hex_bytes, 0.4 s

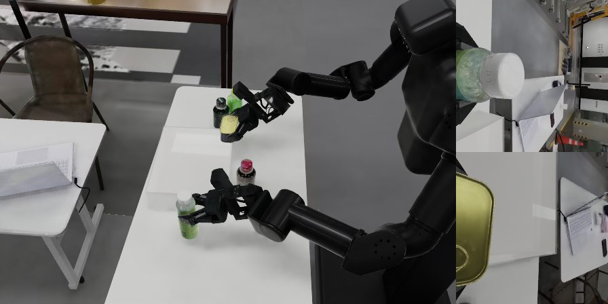R -2 918 1040, -76 65 3, 3 0 100, 102. L -120 898 674, -93 34 11, 12 -1 99, 49. Camera 1050, 0 70 71, 100 0 0

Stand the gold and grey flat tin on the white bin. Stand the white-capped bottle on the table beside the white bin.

97661599A8458007BF6E77F08D78C1800800800F19
